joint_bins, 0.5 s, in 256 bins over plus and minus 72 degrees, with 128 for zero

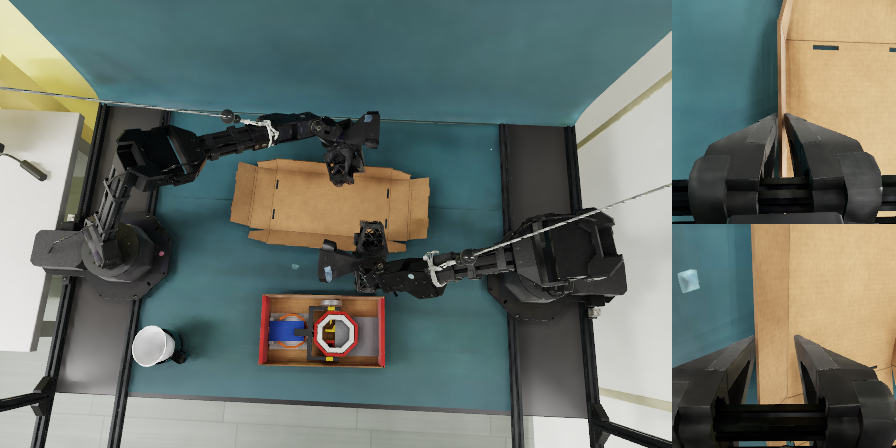R joints 8 15 27 -40 45 35, 45 -71 36, 44 22 -87, 89 -3 45, 27. L joints 32 37 -11 -35 43 53, 236 -67 41, -12 -55 -82, -99 3 12, 3. Camera -151 -23 1026, 24 1 -97, 5 -100 0

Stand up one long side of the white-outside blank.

130 127 130 128 128 130 198 126 126 132 132 121 127 0
